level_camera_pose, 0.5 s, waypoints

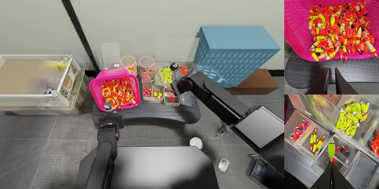R 164 547 356, -25 89 39, 85 0 53, 0. L -140 594 234, -9 61 79, 99 1 11, 12. Base. Camera 656, 0 87 50, 100 0 0
R541637339475589539585500553000 L465649308491561579599501511012 B500500500

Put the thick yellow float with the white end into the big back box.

R551635357480591536585498552000 L473654311489563577599500514012
